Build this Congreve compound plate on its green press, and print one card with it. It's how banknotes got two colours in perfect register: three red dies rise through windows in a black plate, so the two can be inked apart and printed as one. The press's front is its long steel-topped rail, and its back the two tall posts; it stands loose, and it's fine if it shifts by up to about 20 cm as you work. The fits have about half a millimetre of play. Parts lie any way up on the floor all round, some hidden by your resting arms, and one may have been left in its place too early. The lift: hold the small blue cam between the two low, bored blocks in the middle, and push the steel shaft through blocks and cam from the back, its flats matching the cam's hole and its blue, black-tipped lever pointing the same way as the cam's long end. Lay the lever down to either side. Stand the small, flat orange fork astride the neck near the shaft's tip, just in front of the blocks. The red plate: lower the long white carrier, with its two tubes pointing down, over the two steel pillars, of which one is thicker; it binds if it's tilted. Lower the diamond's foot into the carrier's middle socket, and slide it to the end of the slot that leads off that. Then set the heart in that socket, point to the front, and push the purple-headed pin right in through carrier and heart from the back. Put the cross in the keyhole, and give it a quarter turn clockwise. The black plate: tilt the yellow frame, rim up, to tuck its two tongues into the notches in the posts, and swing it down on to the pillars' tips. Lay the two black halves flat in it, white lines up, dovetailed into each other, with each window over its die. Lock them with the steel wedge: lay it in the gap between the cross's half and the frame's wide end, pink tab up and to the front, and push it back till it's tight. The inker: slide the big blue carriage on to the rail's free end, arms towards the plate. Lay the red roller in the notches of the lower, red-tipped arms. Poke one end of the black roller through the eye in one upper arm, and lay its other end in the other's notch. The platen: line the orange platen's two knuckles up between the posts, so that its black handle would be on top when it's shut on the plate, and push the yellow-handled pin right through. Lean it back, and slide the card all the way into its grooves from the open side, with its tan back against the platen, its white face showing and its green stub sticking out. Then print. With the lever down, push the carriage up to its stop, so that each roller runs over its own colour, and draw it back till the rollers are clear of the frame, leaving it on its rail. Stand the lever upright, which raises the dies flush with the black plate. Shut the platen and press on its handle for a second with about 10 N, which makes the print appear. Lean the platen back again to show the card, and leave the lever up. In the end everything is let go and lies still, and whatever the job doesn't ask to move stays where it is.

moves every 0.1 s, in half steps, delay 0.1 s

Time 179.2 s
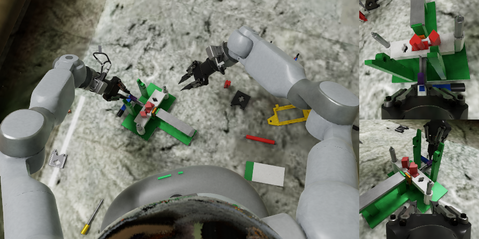C576 R499785352436575480470500596026e587685298 L454802349548588502450530419013e415677278

L502500500
L504500499498500500490
L505500497
L507500497
L511500496
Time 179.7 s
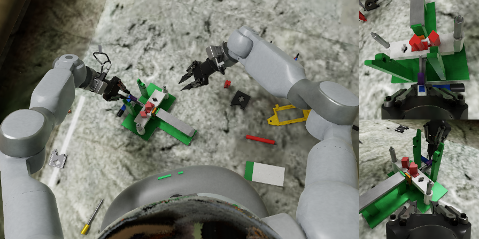C576 R499785352436575480470500596026e587685298 L454802348548588502450529419013e415677278

L507500497
L506498499
L504498501
hold
